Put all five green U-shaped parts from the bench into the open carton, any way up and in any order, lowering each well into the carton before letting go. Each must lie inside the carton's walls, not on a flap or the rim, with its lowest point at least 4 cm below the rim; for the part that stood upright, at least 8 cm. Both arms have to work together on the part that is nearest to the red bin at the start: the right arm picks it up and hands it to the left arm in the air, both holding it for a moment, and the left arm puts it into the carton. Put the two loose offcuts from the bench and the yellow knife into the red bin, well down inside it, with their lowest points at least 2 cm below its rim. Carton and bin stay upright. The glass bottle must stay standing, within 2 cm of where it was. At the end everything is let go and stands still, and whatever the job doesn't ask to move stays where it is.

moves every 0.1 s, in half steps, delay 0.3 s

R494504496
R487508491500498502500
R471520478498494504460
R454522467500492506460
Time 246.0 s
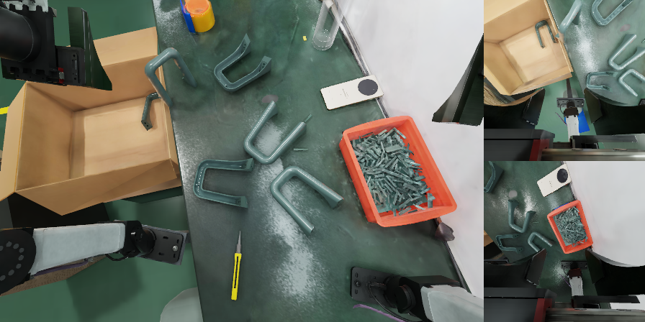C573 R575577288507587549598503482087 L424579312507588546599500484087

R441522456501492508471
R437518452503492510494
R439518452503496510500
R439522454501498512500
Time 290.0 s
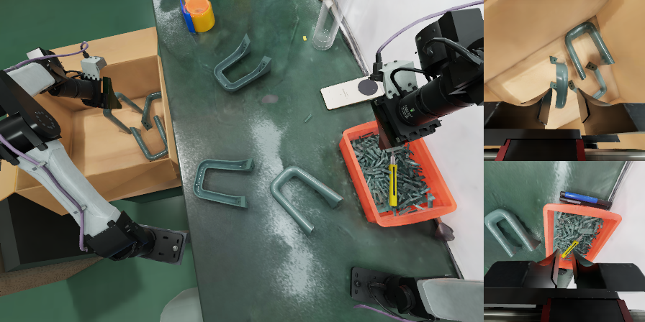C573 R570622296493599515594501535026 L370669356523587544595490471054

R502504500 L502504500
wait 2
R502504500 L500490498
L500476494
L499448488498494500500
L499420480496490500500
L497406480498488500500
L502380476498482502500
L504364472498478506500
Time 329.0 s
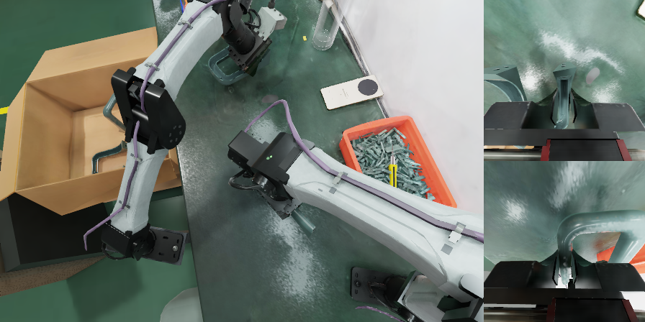C573 R518640261507600493577499564022 L496640363540589523557496418023

R506472500 L501468512508500497490
R506474500 L501466512508500497490
R504476500 L501470510508500497490
R504478500 L501470510508500497490
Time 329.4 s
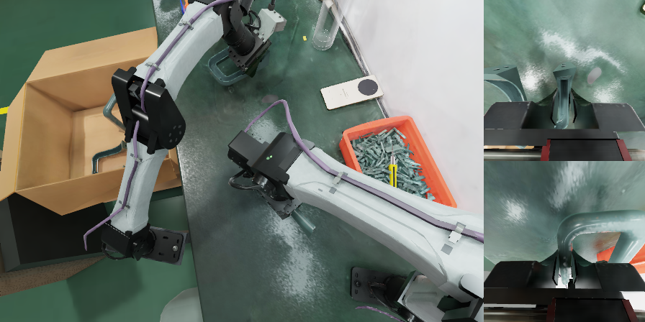C573 R518640261507600493577499564022 L496641363539589523556496418023

R504480500 L501470510508500497490
R504480500 L501470510508500497490
R500470504506496504490 L491470509508498497490
R495458508507492508490 L483472509506496498490
R479446521513486517490 L458474505506490498490
R466440532517478523490 L437480508506484498490
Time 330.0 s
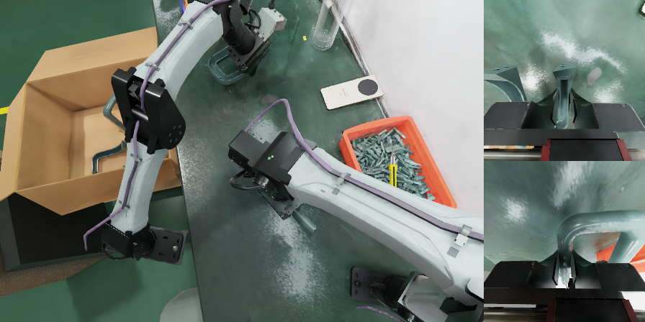C573 R519639261507600493577499564022 L496640363539589523556497417023

R453446541520472529490 L418486505504478498490
R447456547524468532490 L417480517508476497490
R441466550528464536490 L419482517508474497490
R430468556532462540490 L421484511508472497490
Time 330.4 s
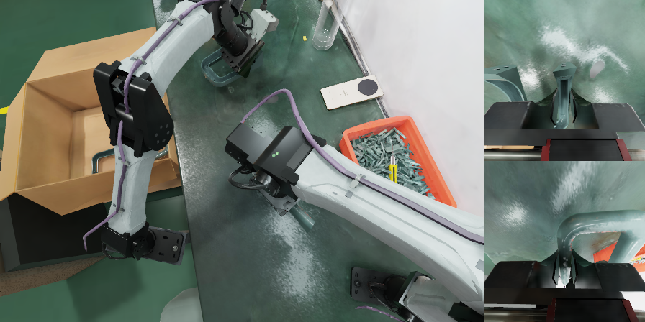C573 R515634264500600499574500568022 L489639361538589524559497419023

R424470557535462544490 L422486505506472496490
R422472555537462544490 L422488503506470498490
R425478551539462543490 L422486503506470498490
R425480549539460543490 L420488501506468498490
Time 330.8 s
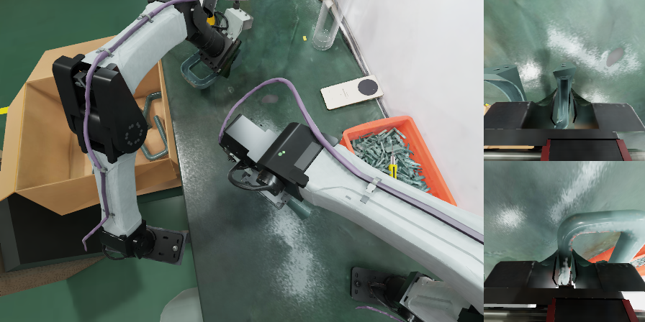C573 R510630269489599508563501578022 L475639361534589529568498427023

R421480549541460543490 L418490497504468498490
R417476549543460543490 L418490495504468498490
R415470551547460545490 L418492493504466498490
R415466551549462545490 L419492489504466498490
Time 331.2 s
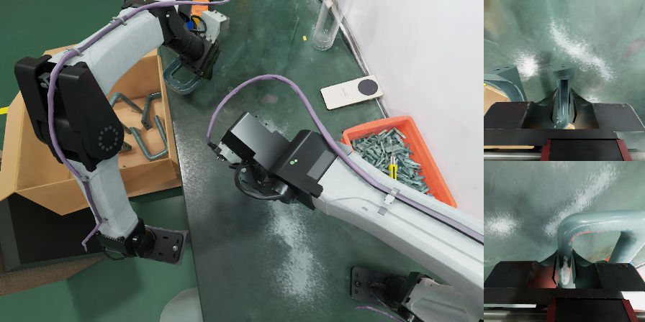C573 R504630276474594520550496586022 L461638359530589534577499436023

R413462551551462545490 L419492485504466498490
R410456552553462545490 L419492483504466498490
R408452552555464546490 L421492479504464498490
R408448554557464546490 L423494477504464498490
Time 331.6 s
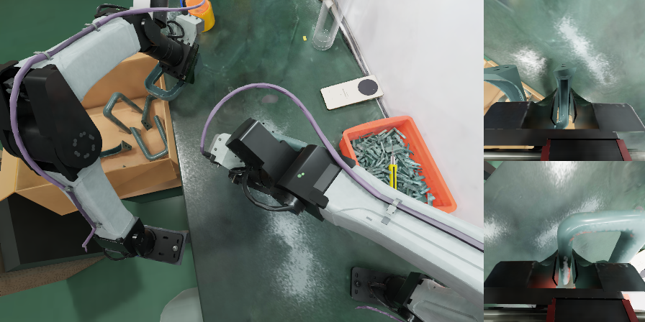C573 R499632281459587529538487592022 L448638356524589538586499449023

R408444554559466546490 L426494471504464498490
R408440554563466546490 L426496469504466498490
R408440552563468544490 L428496463504466498490
R409442550563468542490 L430498459504466498490
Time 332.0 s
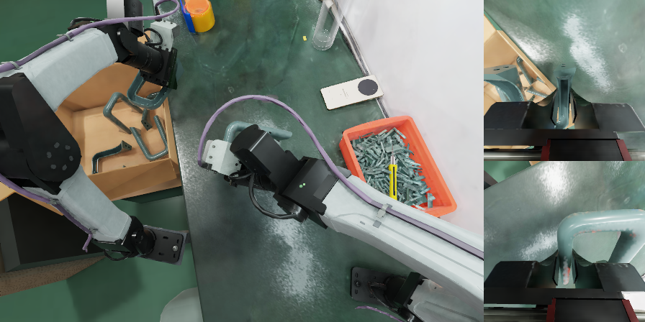C573 R492633286446575537527474593022 L435638351517589542593499463023

R409448550564470540490 L433508456502466498490
R411460548564472538490 L437516458502466500490
R415464547566474536490 L440530460504466500490
R415456547566474536490 L444542464504466500490
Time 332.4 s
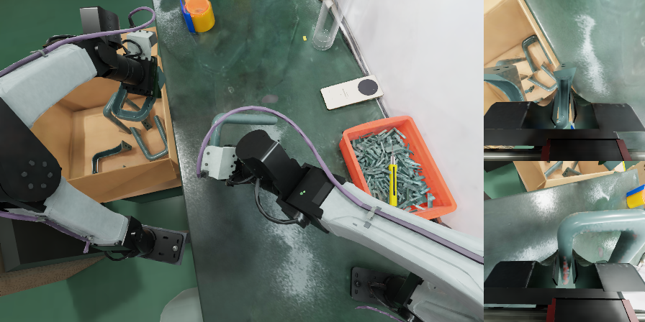C573 R484630293432557546521455587022 L423638344511589545597499478023

R415446547570476537490 L450552471504468500490
R415440547570478539490 L453556481506470500490
R413434549572480539490 L461564487508472501490
R409426550572482541490 L466568492508474501490
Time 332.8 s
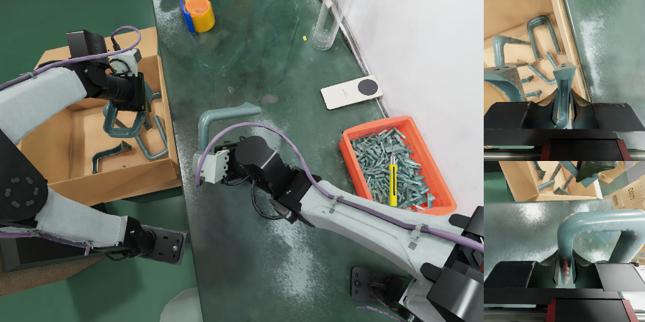C573 R477633299425543550518441578022 L415643336505589545600499491023

R413410549568484540490 L470574498508476501490
R423406541560486538490 L474582502506478500490
R442410526550488533490 L476596500502480500490
R457422515540490529490 L480602497500482498490
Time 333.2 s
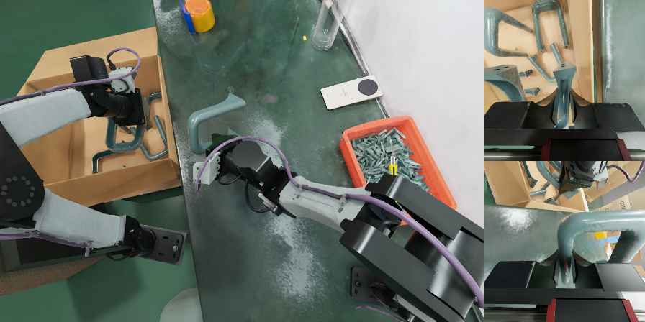C573 R468637306419527552516426565022 L410653330499589545600499502023

R472436504531492522490 L482602499502482498490
R478446501525492520490 L484598501504484500490
R480450497521492517490 L486594503504486500490
R480452497521492517490 L488582503504488500490
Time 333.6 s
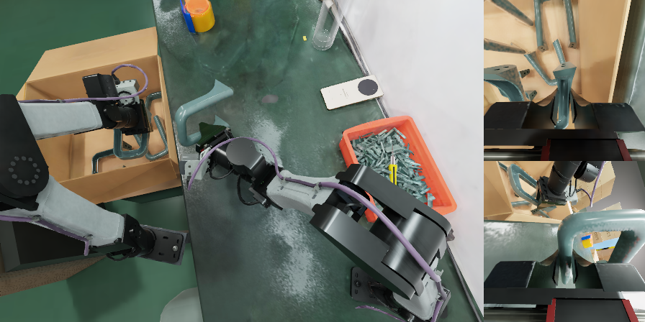C573 R460632312416511553521417552022 L407664329496589546600500509023

R480456497519492517490 L490570503504488500490
R480456497519492517490 L490560499502490500490
R480456497519492517490 L492554497500490500490
R482456497519492517490 L494550494498492500490
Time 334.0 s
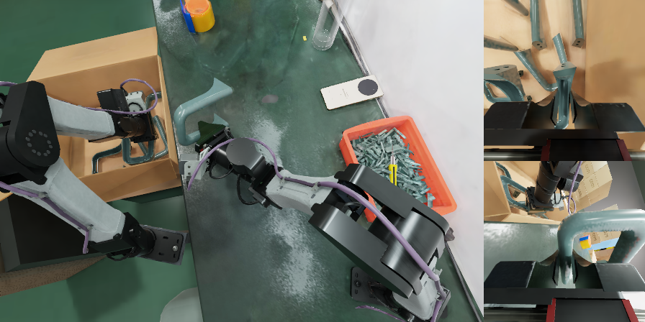C573 R459631312415509553522416549022 L406679328494588547599499514023

R482458497517492517490 L495546490496492500490
R482458495517492517490 L497538488496492498490
R482458495517492517490 L497536486496492498490
R482458497517492517490 L497538484494492498490
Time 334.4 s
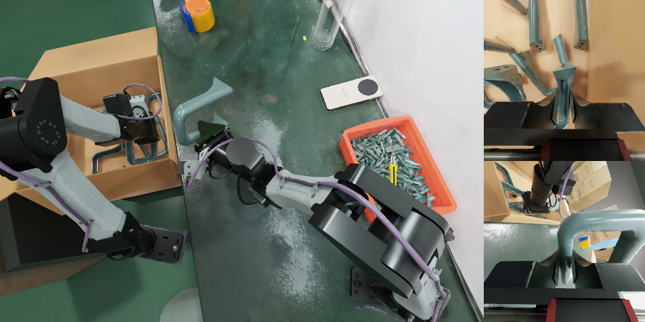C573 R459631312415509553522416549022 L405683329493587549599500515023

R482458497517492517490 L497540482494492498490
R482458495517492517490 L499538480492492497490
R482458497517492517490 L499532482494492498490
R482458497517492517490 L497528482494492498532
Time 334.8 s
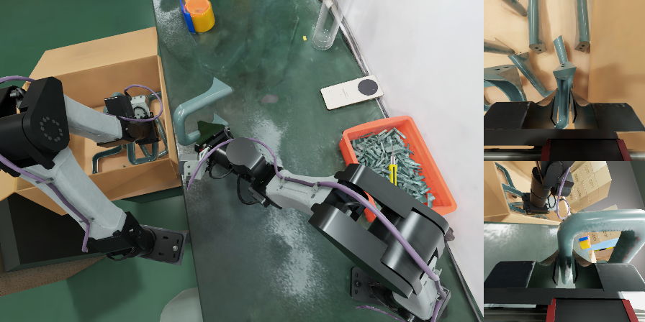C573 R459631312415509553522416549022 L405685330493586550599500515023

R482458497517492517490 L499528482492492497532
R482458497517492517490 L499524482492494497528
R482458497517494517490 L499522484492494497500
R486460497517494515490 L499522482492494497500
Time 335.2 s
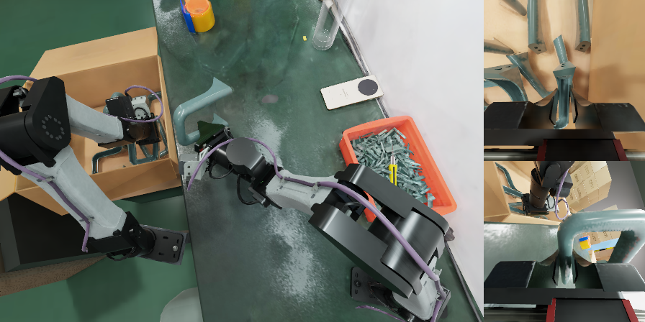C573 R459631312415509552522416549022 L405686330493586550599500515040

R490462497515496515490 L499522482492494497500
R490462497513496513490 L499522482492494497500
R492464497513498513490 L499522482492494497500
R492466497511498513490 L499522482492494497500
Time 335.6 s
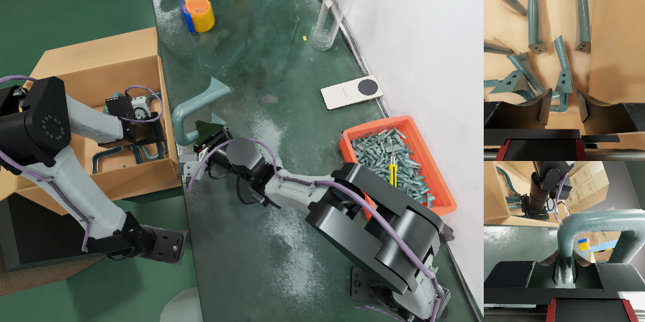C573 R458630312414506551522415548022 L405686330493586550599500515054

R492468497511498513490 L499522484492494497500
R492468497511498513490 L501518484494496498500
R492468497511498511490 L501512490
R492468497511498511490 L500508494
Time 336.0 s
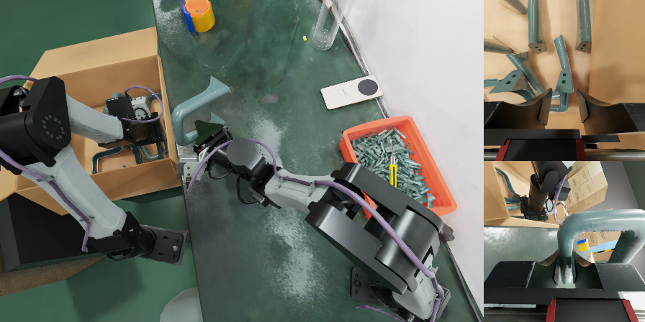C573 R458630312414505551523415547022 L405686330492586550599499516054

R494468498511498511490 L500508494
R494468498511498511490 L500506494
R492468497511498513490 L502508494
R492468497509498513490 L502508494
R492468497509498513490 L502508494
R492468497509498511490 L502508494
R492468497511498511490 L502508494
R494468498511498511490 L500506494
R494468498509498513490 L500504496
R492468497509498513490
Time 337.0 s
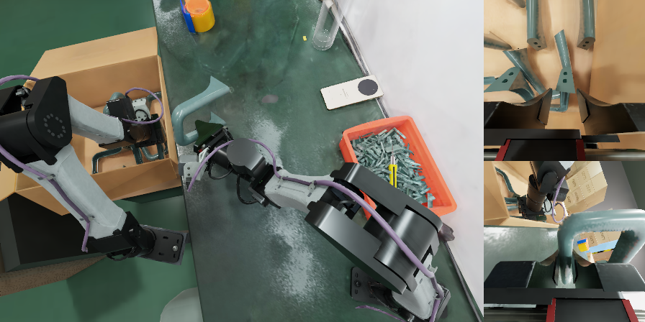C573 R458630312414505551523415547022 L405688329492587548598499518054

R492468497509498513490
R492468497511498511490
R492468497511498511490
R492468497509498513490
R492468497509498513490
R492468497509498513490
R494468498511498511490 L500488498
R494468498511498511490 L500476496
R494470498509498511490 L503440492498498496500
R494472498509498511490 L503404492499496490500
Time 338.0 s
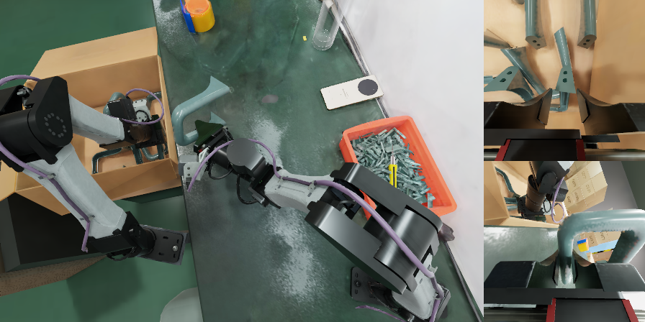C573 R458630312414505551523415547022 L405689328492588548598499518054

R494474498507498510490 L502368494499492480500
R494474498507498508490 L507358490498490472500
R494476498507498508490 L521362483491490459500
R494476498507498508490 L533366480489492451500
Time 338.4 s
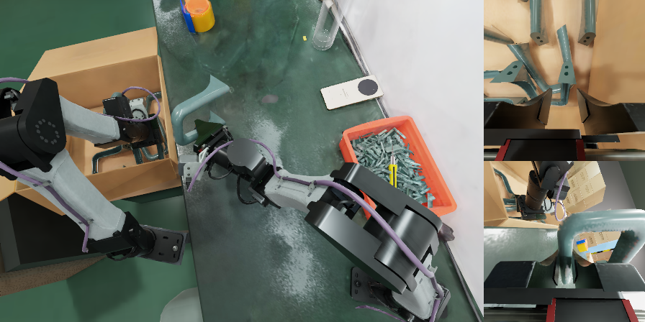C573 R458629312414504551524414546022 L404682327492588546598498520054

R494476498507498508490 L548366477488494443500
R494476498507498508490 L558368472488494439500
R494476498507498508490 L572370473488496435500
R494476498507498508490 L580370473488496435500
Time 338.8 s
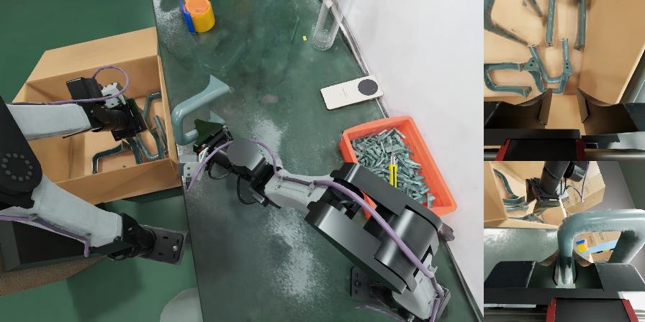C573 R458629312414503551524414546022 L402662327500589546595485528054

R494476498507498508490 L590372476488498433500
R494480498507498508490 L594374478490500435500
R496486498506498506490 L595380480490502437500
R498494498 L595384480492504439500
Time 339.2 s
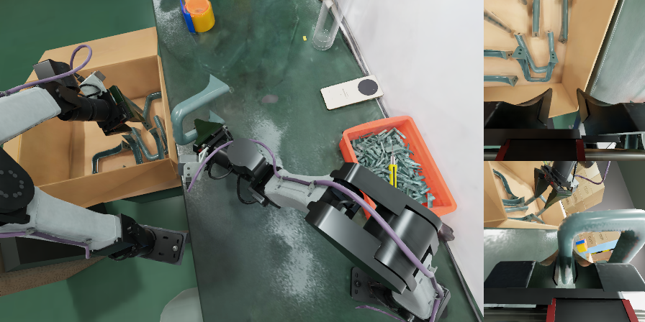C573 R458628312414502551524414545022 L407647326520588542587464535054

R500496498 L597388484492506441500
L599392484492508443500
L603396487491510445500
L609400487489512445500
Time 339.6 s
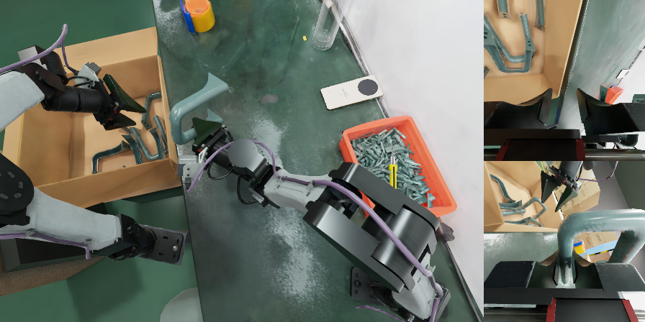C573 R457626312413498550527414543022 L416635326540583539575446539054

L609404487487514447500
L605408489485514447500
L603412489483516449500
L603414487481516449500
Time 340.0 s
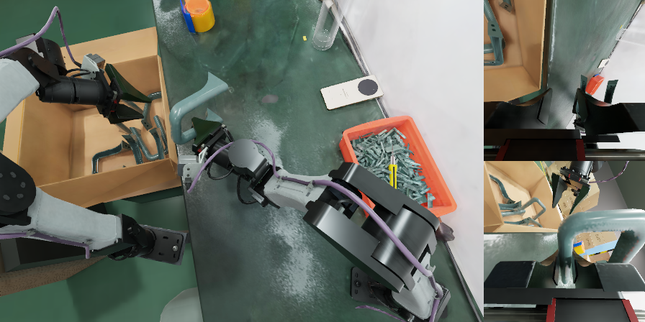C573 R457626312413498550527414543022 L427625326556575535564434539054

L603414485479518453500
L603414483479520455500
L595420484481520459500
L585428481482518463500
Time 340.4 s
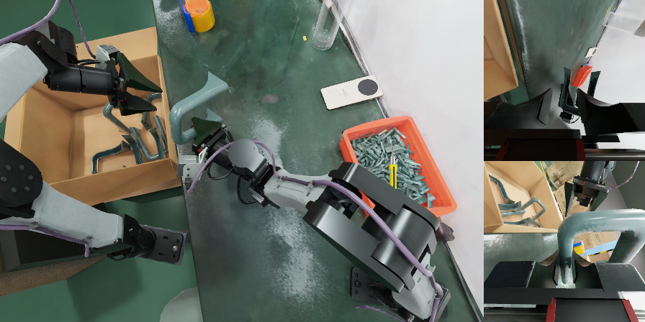C573 R457625312413498550527414543022 L437618327569567528556426538054

L573434481484514467500
L555442481486510473500
L549448483487510477500
L545452485489510479500
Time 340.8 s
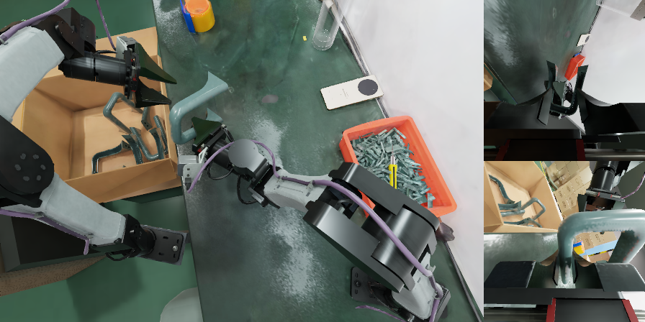C573 R457625312413498550527414543022 L450611328580558517549422538054

L545456485491510481500
L543458485491510481500
L541458485491510481500
L535458486491508483500
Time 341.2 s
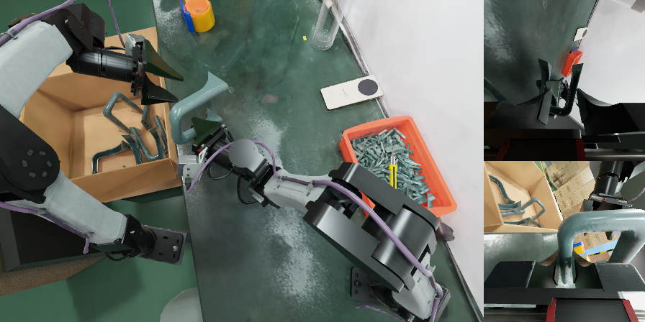C573 R457625312413498550527414543022 L455609327582555512547421539054

L535462484491508483500
L535462484493510484500
L533464484493508484500
L529462484493506484500
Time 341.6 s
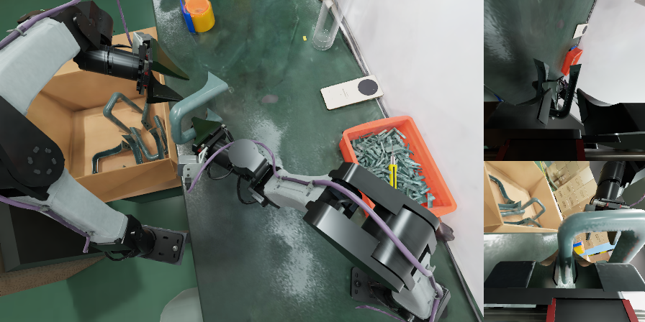C573 R457625312413498550527414543022 L458609328583555509548421538054

L523462483493506486500
L521462485493504486500
L521462485493504486500
L521462485493504486500
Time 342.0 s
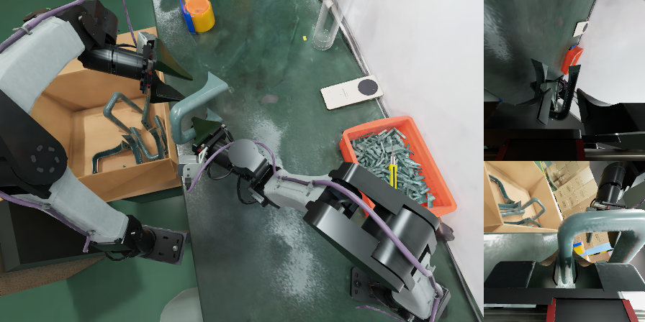C573 R457625312413498550527414543022 L460609327584554507548421538054

L521462485495506486500
L521462485495504486500
L521462485495504486500
L521462483493504486500
L521462483495506486500
L521464483495506486500
L521464483495506486500
L521464483495504486500
L521464483495504486500
L521464483495504486500
L521464483495506486500
L521464483495506486500
L519466485495504486500
L515468489497504488500
L513468489497504488500
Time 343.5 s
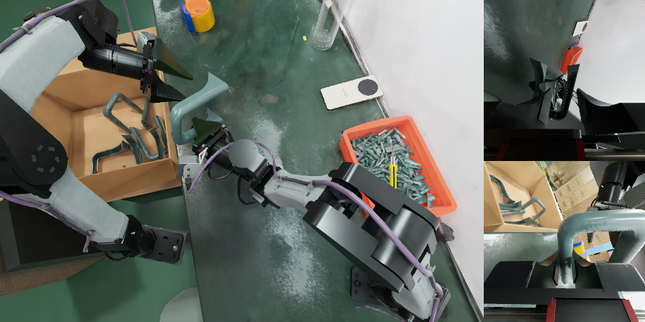C573 R457626312413498550527414543022 L460609327584554507548421538054

L513470489497504488500
L513470491497504488500
L513472491497504490500
L513472491497504490500
